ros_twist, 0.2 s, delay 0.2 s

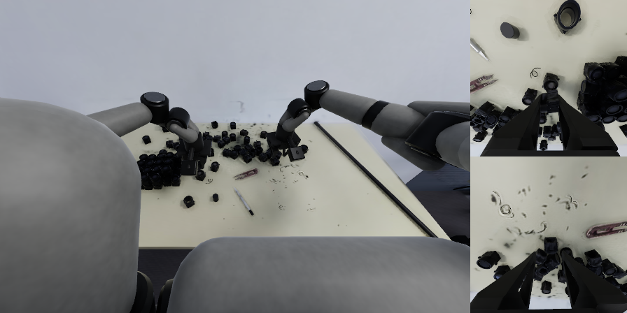R 509 -105 57, 0 0 -100, -24 97 0, 44. L 449 188 67, 1 0 -100, 0 100 0, 26. Base. Camera 64 62 510, 69 0 -72, 0 -100 0

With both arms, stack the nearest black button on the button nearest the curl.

right_twist: {linear: {x: 0.000, y: 0.000, z: 0.000}, angular: {x: 0.00, y: 0.00, z: 0.00}}
right_gripper: {position: 0.043}
left_twist: {linear: {x: -0.008, y: 0.000, z: -0.017}, angular: {x: 0.00, y: 0.00, z: 0.00}}
left_gripper: {position: 0.023}
cmd_vel: {linear: {x: 0.000, y: 0.000}, angular: {z: 0.00}}
